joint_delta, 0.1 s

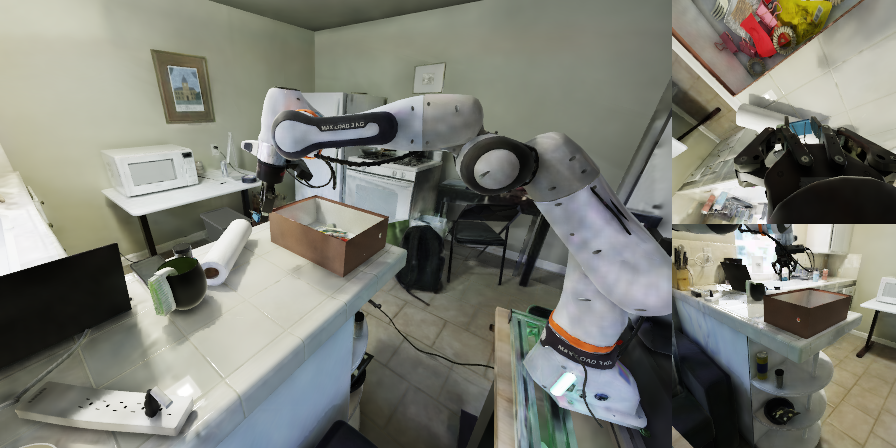R joints 9 43 4 -54 -2 112 -37, 805 163 166, 24 9 -97, -73 68 -12, 42. Camera 262 676 471, 45 -79 -42, -86 -51 2

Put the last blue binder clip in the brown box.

R471473492477497481460460
